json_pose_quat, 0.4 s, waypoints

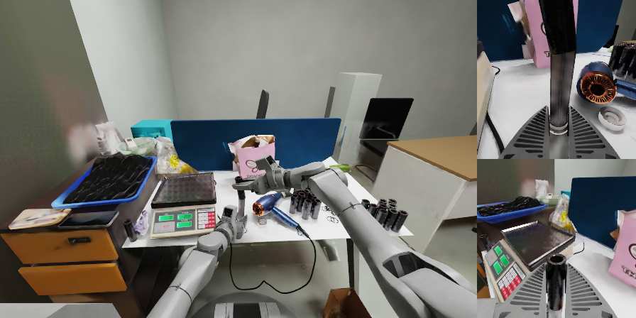R 438 24 192, 55 70 -45, 79 -62 0, 35. L 428 11 20, 86 -31 -41, -34 -94 0, 35. Base. Camera -240 27 658, 89 -1 -46, -1 -100 0
{"right": {"position": [0.438, 0.024, 0.192], "rotation": [0.227, -0.766, -0.373, -0.472], "gripper": 0.035}, "left": {"position": [0.428, 0.011, 0.020], "rotation": [0.096, 0.827, -0.145, 0.534], "gripper": 0.035}, "base": [0.000, 0.000, 0.000]}

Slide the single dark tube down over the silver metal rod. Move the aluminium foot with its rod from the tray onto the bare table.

{"right": {"position": [0.434, 0.019, 0.193], "rotation": [0.244, -0.740, -0.363, -0.510], "gripper": 0.020}, "left": {"rotation": [0.096, 0.827, -0.145, 0.535], "gripper": 0.024}}
